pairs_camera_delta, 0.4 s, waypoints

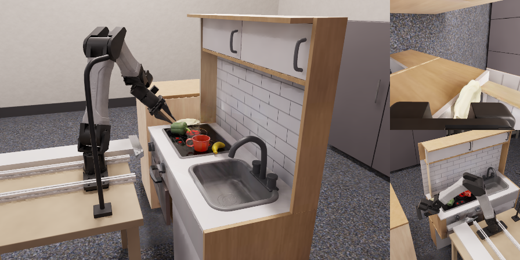R -91 -38 1263, 71 59 38, 68 -72 -15, 15. Camera 491, 0 -93 -36

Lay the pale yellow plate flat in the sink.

position x=+5 y=-2 z=+0 rotation rx=+0.1 ry=+0.2 rz=-0.3 grip=+1
